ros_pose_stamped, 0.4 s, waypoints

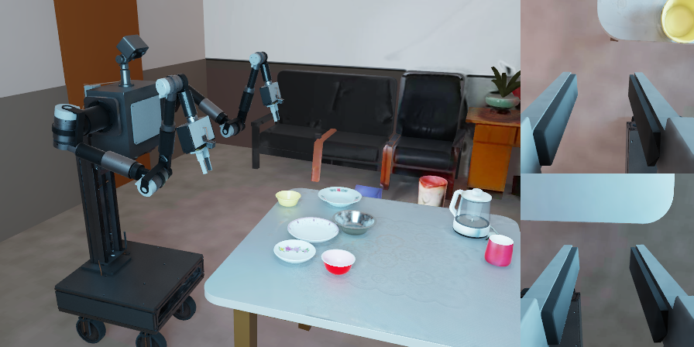R 624 -393 356, 27 -1 -96, -1 -100 0, 26. L 623 388 352, 26 -1 -97, 0 -100 1, 27. Base. Head 0 46. Camera 1274 -1724 874, -31 89 -34, 94 33 0
right_pose: {position: {x: 0.6241, y: -0.3929, z: 0.3558}, orientation: {x: 0.991, y: -0.007, z: 0.136, w: 0.003}}
right_gripper: {position: 0.0262}
left_pose: {position: {x: 0.6232, y: 0.3882, z: 0.3515}, orientation: {x: 0.992, y: -0.001, z: 0.129, w: 0.004}}
left_gripper: {position: 0.0268}
base: {forward: 0.0000, left: 0.0000, turn_left: 0.000}
head: {pan: 0.000, tilt: 0.799}

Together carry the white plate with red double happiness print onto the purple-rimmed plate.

right_pose: {position: {x: 0.6241, y: -0.3929, z: 0.3558}, orientation: {x: 0.991, y: -0.008, z: 0.136, w: 0.003}}
right_gripper: {position: 0.0263}
left_pose: {position: {x: 0.6233, y: 0.3881, z: 0.3514}, orientation: {x: 0.992, y: -0.001, z: 0.129, w: 0.005}}
left_gripper: {position: 0.0260}
base: {forward: 0.0195, left: 0.0012, turn_left: 0.000}
